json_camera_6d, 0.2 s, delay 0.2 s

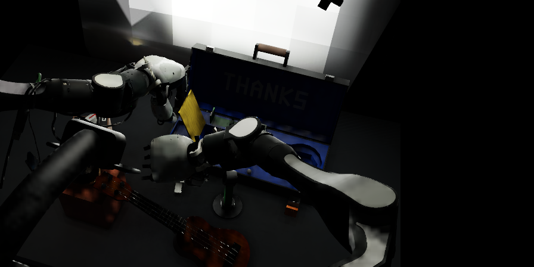R -44 99 1070, -5 79 62, -99 -12 7, 20, tips -48 -94 65, -48 -47 69, -30 -74 2, -42 -74 -12, -52 -71 -29. L -55 -45 1092, 37 67 64, 34 -74 58, 16, tips 12 -90 76, 12 -47 77, 18 -73 14, 36 -72 6, 55 -70 -2. Camera 938, 0 -64 -77
{"right": {"position": [-0.044, 0.099, 1.070], "rotation": [-0.128, 0.607, -0.785, -0.991, -0.117, 0.071], "gripper": 0.020, "thumb": [-0.048, -0.094, 0.065], "index": [-0.048, -0.047, 0.069], "middle": [-0.030, -0.074, 0.002], "ring": [-0.042, -0.074, -0.012], "little": [-0.052, -0.071, -0.029]}, "left": {"position": [-0.055, -0.045, 1.092], "rotation": [-0.866, -0.004, 0.500, 0.337, -0.743, 0.578], "gripper": 0.016, "thumb": [0.012, -0.090, 0.076], "index": [0.012, -0.047, 0.077], "middle": [0.018, -0.073, 0.014], "ring": [0.036, -0.072, 0.006], "little": [0.055, -0.070, -0.002]}}

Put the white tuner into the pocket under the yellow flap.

{"right": {"position": [-0.024, 0.016, 1.033], "rotation": [-0.179, 0.707, -0.684, -0.977, -0.210, 0.039], "gripper": 0.004, "thumb": [-0.048, -0.095, 0.065], "index": [-0.048, -0.047, 0.069], "middle": [-0.030, -0.074, 0.002], "ring": [-0.042, -0.074, -0.012], "little": [-0.052, -0.071, -0.029]}, "left": {"position": [-0.055, -0.045, 1.092], "rotation": [-0.866, 0.000, 0.500, 0.335, -0.743, 0.580], "gripper": 0.000, "thumb": [0.012, -0.090, 0.076], "index": [0.012, -0.047, 0.077], "middle": [0.018, -0.073, 0.014], "ring": [0.036, -0.072, 0.006], "little": [0.055, -0.070, -0.002]}}
